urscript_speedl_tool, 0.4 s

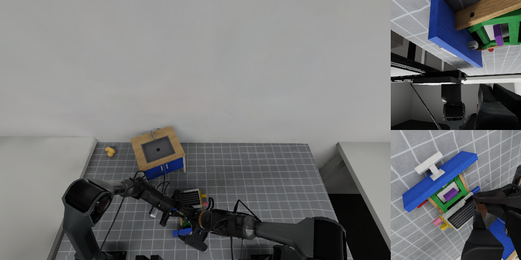R -18 798 229, -40 86 32, -83 -49 29, 34. L -40 848 249, 79 55 -28, 38 -7 92, 8. Camera 965, 0 78 63, 100 0 0

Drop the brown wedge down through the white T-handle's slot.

speedl(in_tool([0.002, 0.001, 0.023, 0.00, 0.00, 0.00]), a=5) # right
rq_move(169) # right
speedl(in_tool([0.000, 0.000, 0.000, 0.00, 0.00, 0.00]), a=5) # left
rq_move(255) # left
